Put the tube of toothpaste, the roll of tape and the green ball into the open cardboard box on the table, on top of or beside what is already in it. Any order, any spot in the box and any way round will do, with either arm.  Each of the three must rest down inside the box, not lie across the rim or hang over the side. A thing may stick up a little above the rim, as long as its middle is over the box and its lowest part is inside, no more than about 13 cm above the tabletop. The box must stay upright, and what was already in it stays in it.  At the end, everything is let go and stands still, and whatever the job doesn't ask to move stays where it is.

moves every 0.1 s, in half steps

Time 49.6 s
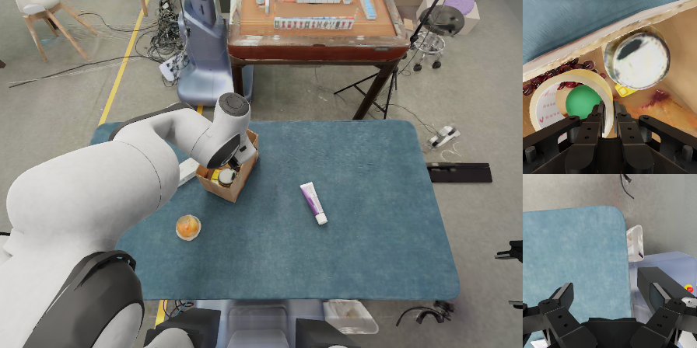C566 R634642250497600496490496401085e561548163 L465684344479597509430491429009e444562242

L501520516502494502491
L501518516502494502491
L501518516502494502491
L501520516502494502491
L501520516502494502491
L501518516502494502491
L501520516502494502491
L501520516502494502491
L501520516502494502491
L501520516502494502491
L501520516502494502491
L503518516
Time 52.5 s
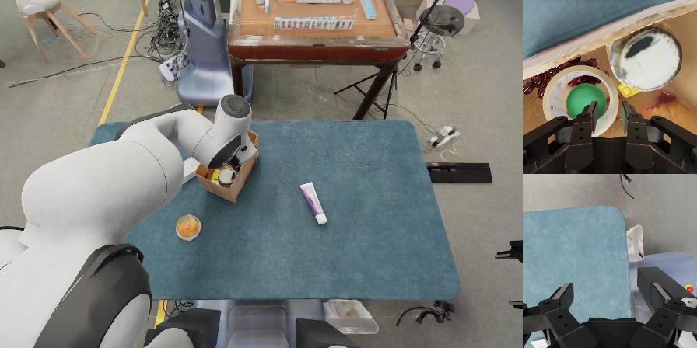C566 R634642250497600496490496401085e561548163 L466686346478597510432492427027e445564244

hold
hold
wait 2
L500472500
L500440500
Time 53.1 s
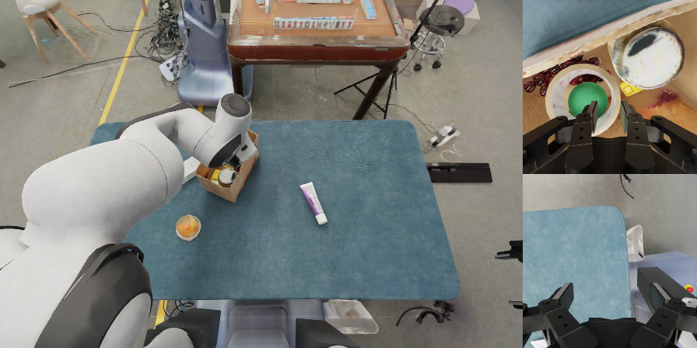C566 R634642250497600496490496401085e561548163 L466685347478597511432492427027e445564244

L508398494496504500500
L517364485494508498500
L542368466492512494500
L565390449490516492500
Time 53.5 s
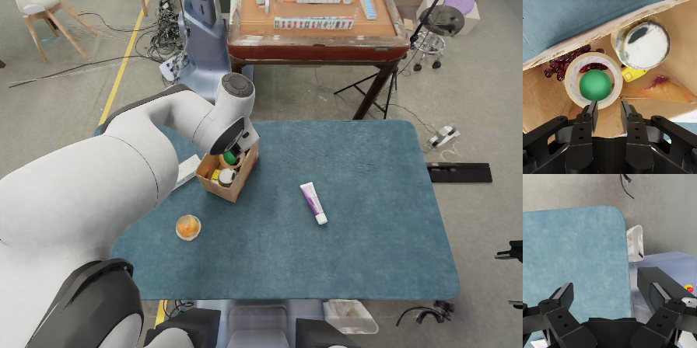C566 R634642250497600496490496401085e561548163 L468670349478597511430492429027e445561240

L577418438488516491500
L587454432488516491510
L589476434488516491510
L591488436488516491509
